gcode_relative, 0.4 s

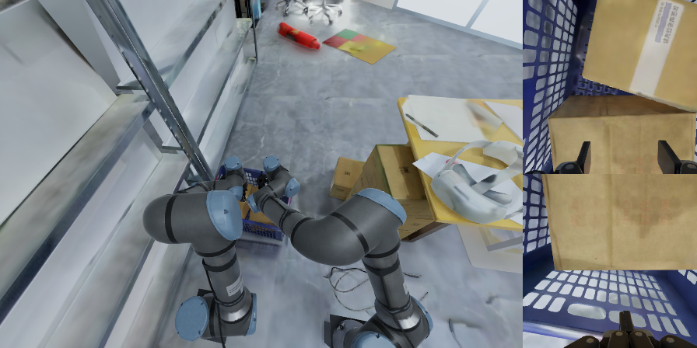R 590 58 317, 2 -13 -99, 99 11 0, 0. L 570 259 312, 1 -3 -100, 99 10 0, 61. Camera 83 -4 1328, 52 16 -84, 16 -98 -8

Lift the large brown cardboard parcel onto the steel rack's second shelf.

T1 G91 G1 X-0.5 Y-3.8 Z-60.0 A0.0 B0.0 C0.0 S0.0
T2 G91 G1 X-0.9 Y0.7 Z-60.1 A0.5 B0.0 C-0.2 S61.6
